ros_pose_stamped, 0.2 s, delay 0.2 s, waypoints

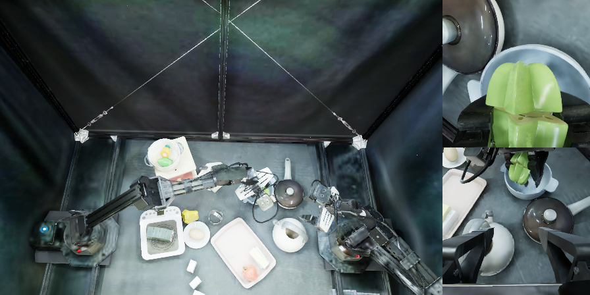R 99 -297 137, 26 66 -70, 91 -42 -6, 59. L 197 -165 40, 5 -41 -91, -51 77 -38, 25. Camera -222 1 1247, 44 0 -90, 2 -100 2
right_pose: {position: {x: 0.0987, y: -0.2973, z: 0.1366}, orientation: {x: -0.784, y: -0.488, z: -0.307, w: 0.231}}
right_gripper: {position: 0.0592}
left_pose: {position: {x: 0.1968, y: -0.1649, z: 0.0404}, orientation: {x: 0.263, y: -0.941, z: 0.211, w: 0.034}}
left_gripper: {position: 0.0247}

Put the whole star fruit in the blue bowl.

right_pose: {position: {x: 0.0984, y: -0.2977, z: 0.1358}, orientation: {x: -0.782, y: -0.490, z: -0.310, w: 0.231}}
left_pose: {position: {x: 0.2043, y: -0.1638, z: 0.0412}, orientation: {x: 0.130, y: -0.970, z: 0.201, w: -0.034}}
left_gripper: {position: 0.0000}
